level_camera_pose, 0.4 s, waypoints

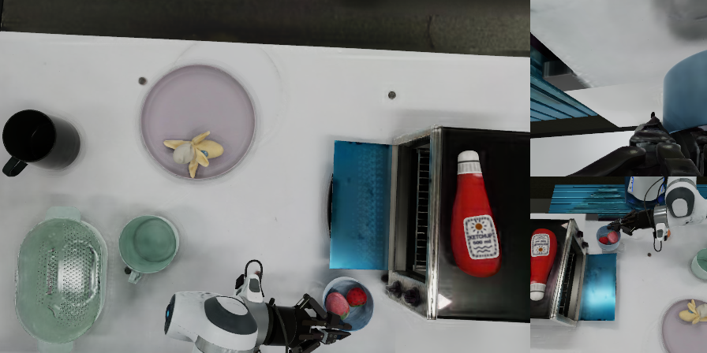R 209 960 -277, 87 45 -18, 23 -5 97, 6. Camera 1054, 4 100 5, 100 -4 0
R552740181587545482523495597006

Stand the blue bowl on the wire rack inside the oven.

R559728201588545488516495599000
